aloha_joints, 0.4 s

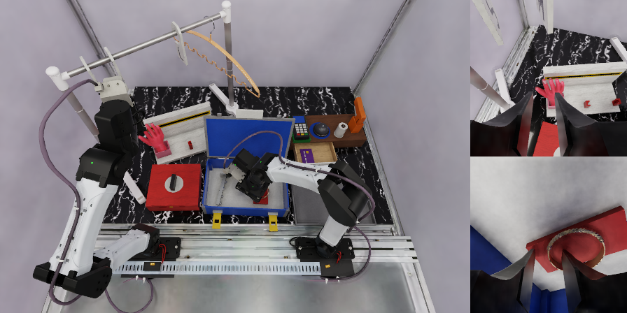R joints 50 99 61 -43 -3 -10, 188 -71 31, 8 16 -98, 87 -49 0, 30. L joints -17 57 78 -38 -33 -8, 294 315 381, 92 30 -25, 30 -95 -3, 24. Camera -171 12 947, 50 0 -86, 0 -100 0
[-0.288, 1.001, 1.359, -0.668, -0.570, -0.135, 0.28, 0.876, 1.719, 1.071, -0.743, -0.051, -0.173, 0.35]

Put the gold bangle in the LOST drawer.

[-0.288, 1.001, 1.359, -0.668, -0.570, -0.135, 0.28, 0.880, 1.726, 1.079, -0.749, -0.043, -0.164, 0.00]
